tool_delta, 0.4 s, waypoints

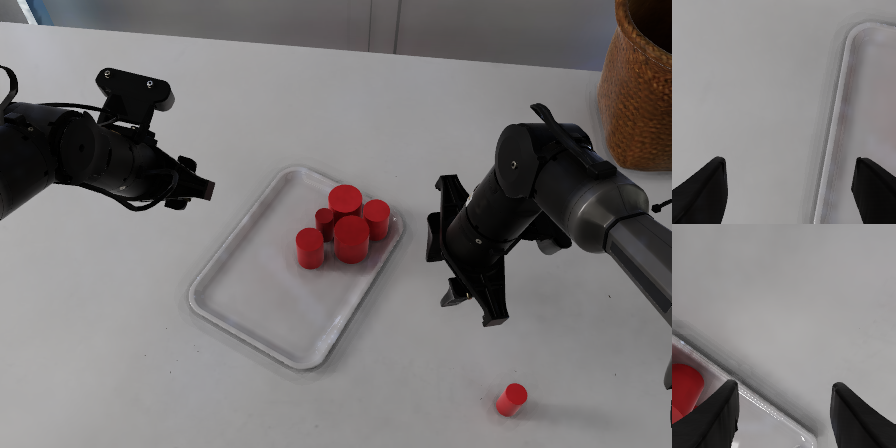R 124 624 323, -20 98 3, 21 7 -97, 50. L -193 579 424, 16 87 47, 95 0 -32, 66. Camera 730, 0 85 53, 100 0 0

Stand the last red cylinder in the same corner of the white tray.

R536623493493545457504 L500500500500500500501
